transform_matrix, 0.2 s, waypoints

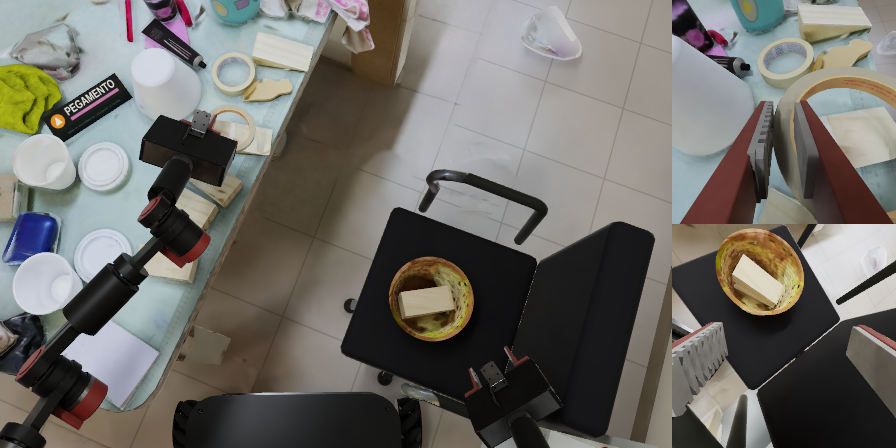R 311 -401 -12, 55 1 -83, 50 -81 32, 70. L 756 122 104, 78 -10 -62, -28 -94 -21, 11. Camera 297 -110 1080, 25 0 -97, -1 -100 0
right matrix: 0.669 0.498 0.552 0.311 0.590 -0.807 0.013 -0.401 0.452 0.317 -0.834 -0.012; gripper: 0.070
left matrix: 0.556 -0.283 0.781 0.756 -0.337 -0.936 -0.099 0.122 0.760 -0.208 -0.616 0.104; gripper: 0.011

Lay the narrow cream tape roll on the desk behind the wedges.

right matrix: 0.669 0.498 0.552 0.311 0.589 -0.808 0.015 -0.401 0.453 0.315 -0.834 -0.012
left matrix: 0.561 -0.284 0.778 0.751 -0.241 -0.955 -0.175 0.150 0.792 -0.089 -0.604 0.147; gripper: 0.000
